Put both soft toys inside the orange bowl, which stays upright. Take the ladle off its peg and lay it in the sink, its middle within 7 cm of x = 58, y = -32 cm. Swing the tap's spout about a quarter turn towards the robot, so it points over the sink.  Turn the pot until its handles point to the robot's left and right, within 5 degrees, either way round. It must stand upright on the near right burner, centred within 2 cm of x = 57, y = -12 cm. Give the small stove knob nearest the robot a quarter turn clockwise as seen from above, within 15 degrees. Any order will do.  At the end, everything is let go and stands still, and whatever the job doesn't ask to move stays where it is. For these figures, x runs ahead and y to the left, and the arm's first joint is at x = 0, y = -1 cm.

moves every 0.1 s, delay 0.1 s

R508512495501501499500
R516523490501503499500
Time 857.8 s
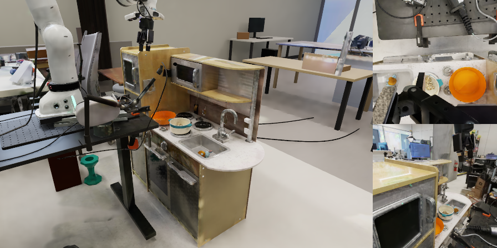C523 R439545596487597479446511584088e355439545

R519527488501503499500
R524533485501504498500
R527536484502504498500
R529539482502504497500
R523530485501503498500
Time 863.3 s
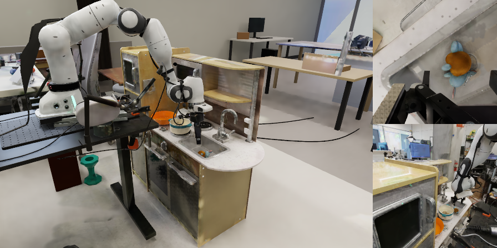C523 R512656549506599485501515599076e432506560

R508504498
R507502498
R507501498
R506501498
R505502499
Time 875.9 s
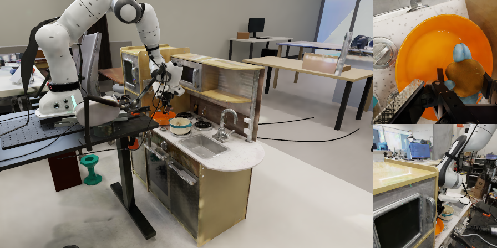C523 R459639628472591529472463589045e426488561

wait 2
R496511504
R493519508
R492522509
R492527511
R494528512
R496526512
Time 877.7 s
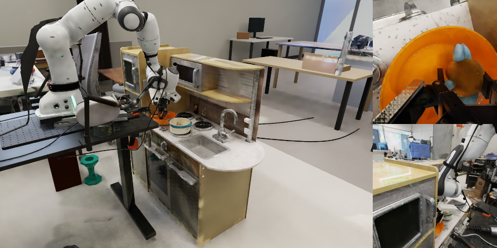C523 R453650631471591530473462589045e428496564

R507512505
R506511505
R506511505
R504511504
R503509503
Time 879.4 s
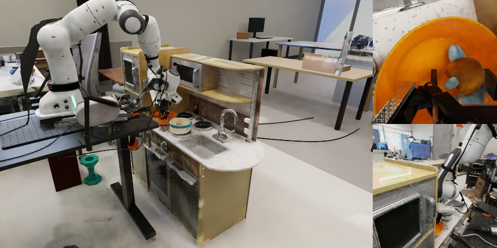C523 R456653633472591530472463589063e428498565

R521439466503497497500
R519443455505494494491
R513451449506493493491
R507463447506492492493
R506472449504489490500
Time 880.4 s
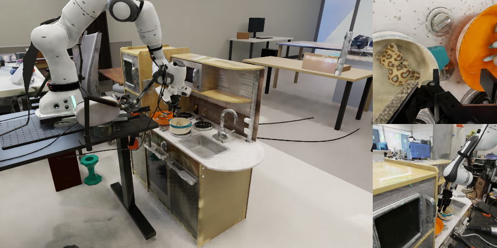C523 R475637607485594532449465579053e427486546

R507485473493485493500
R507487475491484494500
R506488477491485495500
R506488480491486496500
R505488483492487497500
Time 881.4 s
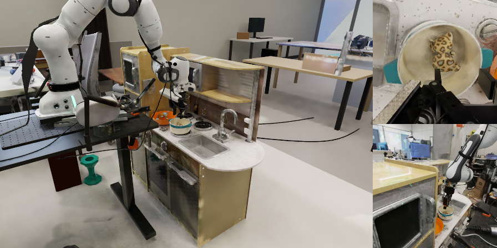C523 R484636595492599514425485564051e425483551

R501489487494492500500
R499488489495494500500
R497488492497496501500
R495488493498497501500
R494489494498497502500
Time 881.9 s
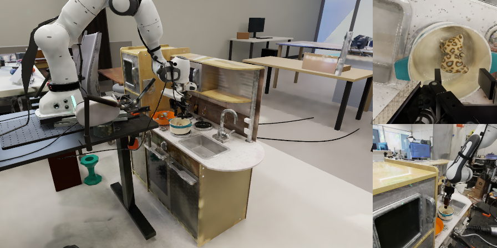C523 R486636593493599509421489560051e425482553

R494489494498498502500
R494489494498498501500
R495489495
R495492496
R494495497
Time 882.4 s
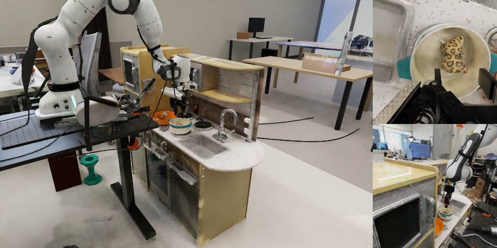C523 R486634592492599507420489559051e424481553

R494498498
R496501499
R498501500
hold
R502501501
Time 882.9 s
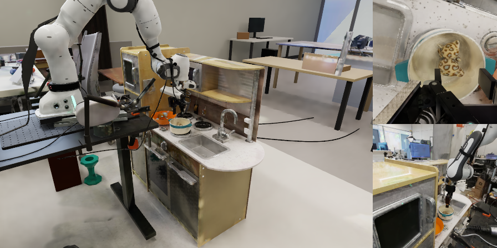C523 R484633591491599507420489558051e423479553

R502501501
R502501501
R502501501
R502501501
R502501501
R502501501
R502501501
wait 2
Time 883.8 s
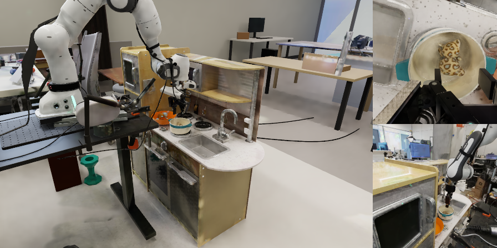C523 R484633591492599507420489558051e423480553

hold
R500516502
R501529504501501499500
R501531504
R501536505
R503535505
R505532506501501500500
R506529506
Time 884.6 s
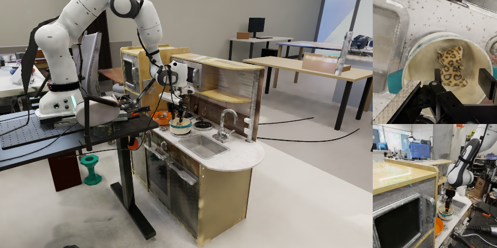C523 R482642591493599508419490558051e426485554

R507522505
R507519504
R507516504
R506515504
R505516504
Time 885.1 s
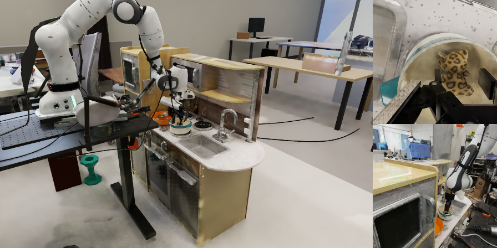C523 R482648592493599508420489558051e428491555

R504516504
R504517504
R504514504
R505511503
R505508503
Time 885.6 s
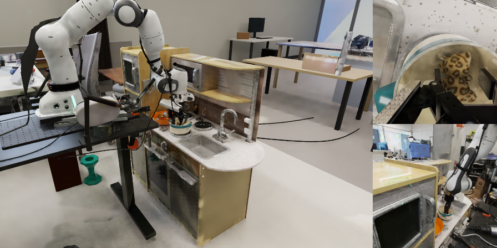C523 R482652593492599508419489558051e429494556

R505506503
R505505502
R504505502
R503505502
R502504502
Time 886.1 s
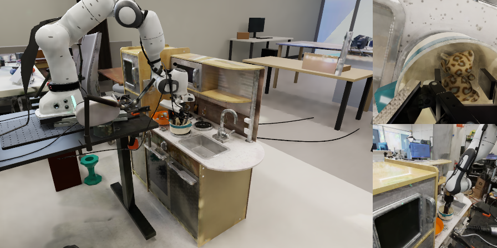C523 R483652593493599508419489558051e429495556

R501503501
hold
hold
hold
R499498501
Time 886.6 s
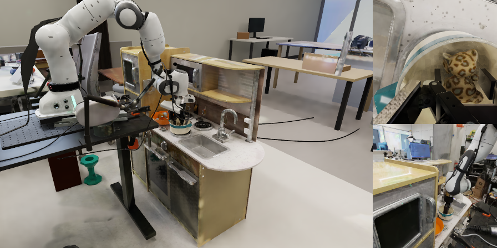C523 R484654593493599508420489559051e430496556

R499498500
R499498500
R499498500
R499498500
R499498500
R499498500
R499498500
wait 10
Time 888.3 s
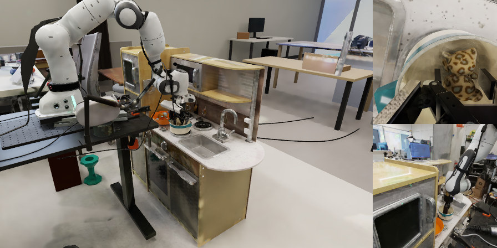C523 R484653593493599508420489559051e430496556

R499500500501500500488
R499500500501500500488
R499500499501500500477
R499500499501500500486
R499500499501500500474
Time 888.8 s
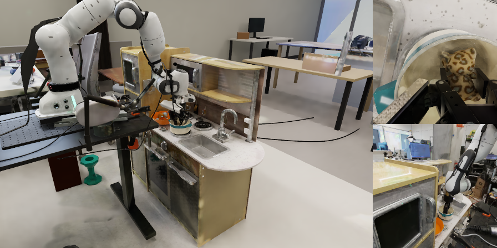C523 R484653593493599508420489559035e430496556

R499500499500500500481
R499499499500499499469
R500499500500499499469
R500499500500499499469
hold
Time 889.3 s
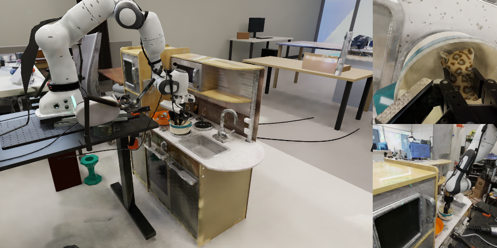C523 R483653593492599509420489559031e430495555

R502481499
R504463497
R496444498505500500490
R485432499510500501490
R469440502516500502490
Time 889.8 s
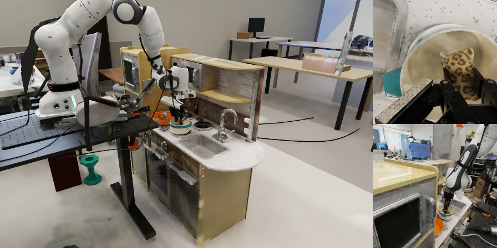C523 R484644594494599511420489559030e428490553

R458453503519500503490
R460470503518500502490
R465487516512501502490
R471497529506502503490
R475502542502503503490
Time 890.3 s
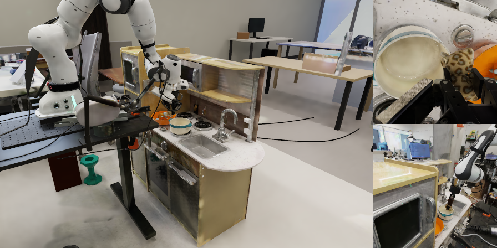C523 R472630596491595529421475556030e423478536

R485501538501503502490
R493506539496504502490
R500509535492505502490
R505512532490505502490
R508511531489505502490
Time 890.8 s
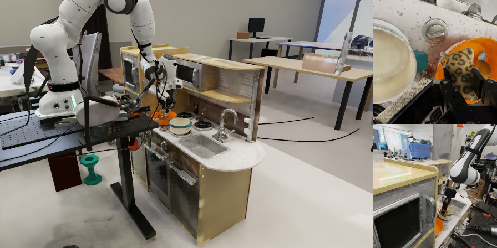C523 R464631609488595527422474557030e423478545

R509509527490504503490
R510507517493504502490
R511507513494504502490
R511508509495504502490
R510509509495504503490
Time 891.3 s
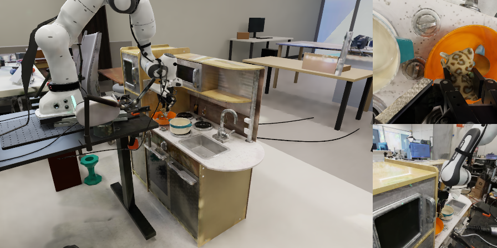C523 R464633617487597519423478560030e422479558

R509509512495503503490
R508510514495503503490
R507511515495503502490
R507512514495503502490
R507512511496503502490
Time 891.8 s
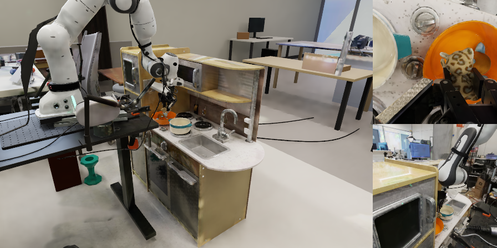C523 R464634620486598514424480562030e421479562

R508511508497503502490
R508510505498503502490
R508509503499503501490
R507509503
R507508504
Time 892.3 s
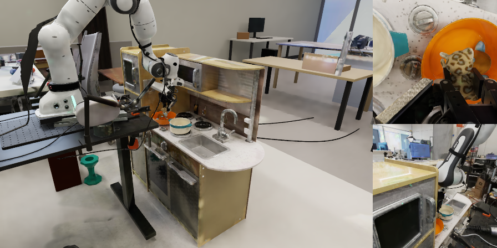C523 R465634621486598513424481563030e421480565

R506508505
R504506505
R502503504
R501501502
hold
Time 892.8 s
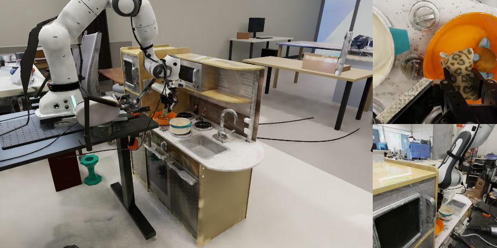C523 R466637622485598512426481564030e422483566

R500498498
R499498498
R499498498
R498498499
R498498499
R498498499
R498498499
R498498499
R498498499
R498498499
R498498499
R499498499
R499498499
R499498499
R499498499
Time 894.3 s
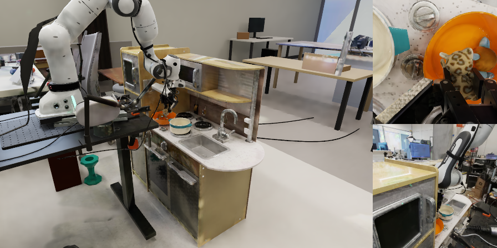C523 R466637622485598512426481564030e422483567

hold
hold
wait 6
R500512503
R499521504
R499524504
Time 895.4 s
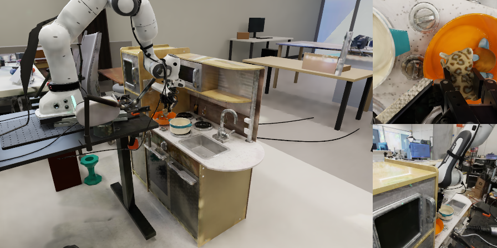C523 R466637622485598512426481564030e421483566

R500529505
R503529507
R506528508
R507526508
R509521507
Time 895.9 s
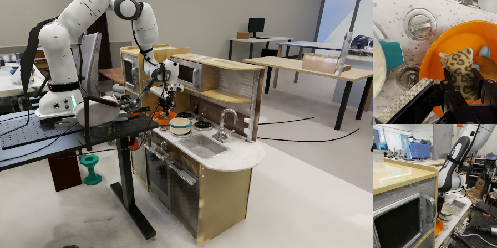C523 R463643622483598513427479565030e423486567

R509520506
R509519506
R509520505499498497490
R508521505499498497490
R509520505499498497490
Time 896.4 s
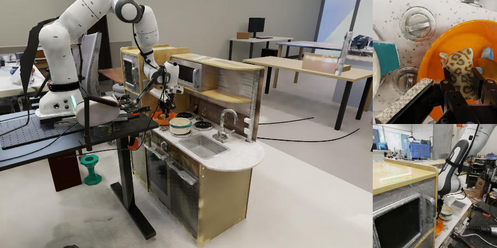C523 R462646622483598513427478565030e424489568

R509518505499499497490
R510515504500499497490
R510513504500499497490
R510512503
R509511503
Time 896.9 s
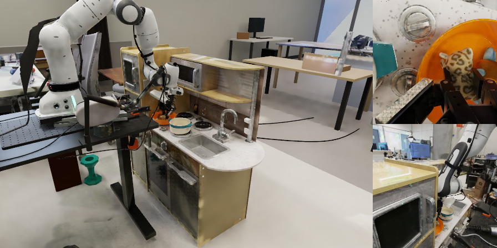C523 R462648623483598513427479565030e425491569

R507511502
R505508502
R503505501
R502501501
hold
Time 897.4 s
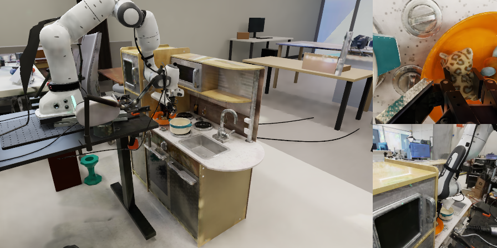C523 R464651624485598513426480564030e425494570

R500497499
R499498499
R498498498
R498498498
R498498498
R498498499
R498498499
R498498499
R498498499
R498498499
R498498499
R498498499
R498498499
R499498499
R499498499
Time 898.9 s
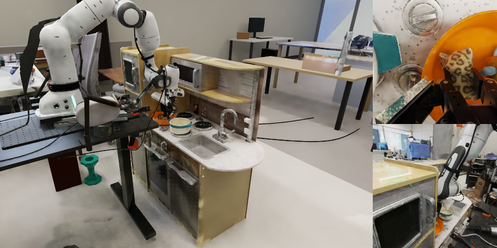C523 R465651624485598512426480564030e425494570

hold
hold
hold
hold
hold
R500500500500500500517
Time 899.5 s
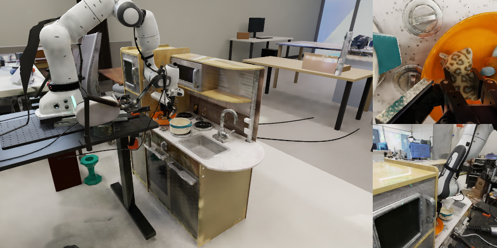C523 R464651624485598512426481564030e425494570

R500500501500500500517
R503481499500500500517
R505463497500500500510
R513449489499503496500
R518440482498505492500
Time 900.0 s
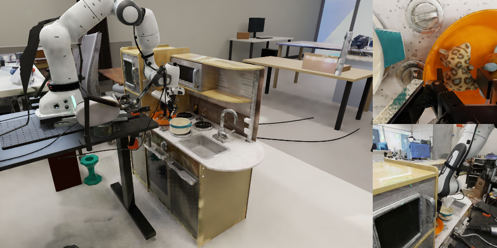C523 R466647623486598513426481564046e424491570

R521454474496508486492
R523470470495510481492
R523487469494512477490
R522497473495512476500
R525500476496512476491
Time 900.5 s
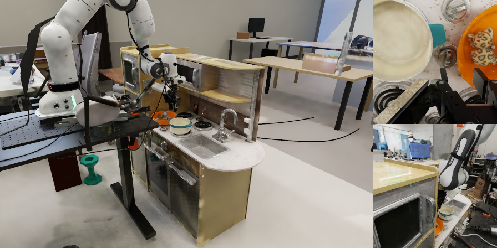C523 R477633613507599508432499574036e416479572

R529500478496513475500
R536500477498514476493
R542502477500515476500
R534505485500510482500
R537506485502510484500
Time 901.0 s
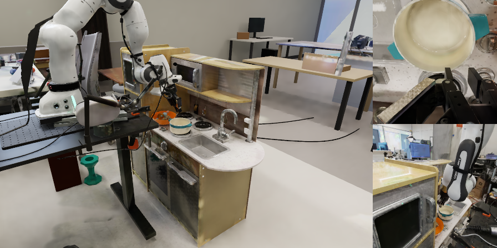C523 R486631603535594501450518584026e409481588

R542506485503511484500
R543504488504510485500
R548505488506510485500
R551505490508510486500
R549506492508510487500
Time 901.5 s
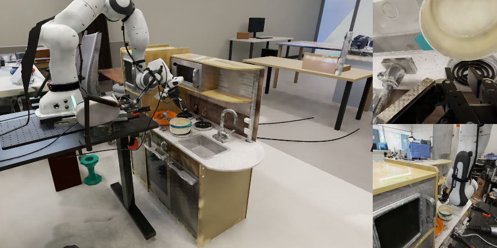C523 R497630596549587499466520592026e410489592

R553506491510510488500
R556506491511511488500
R552507494511510489500
R554508496511509489500
R555509499511508488500
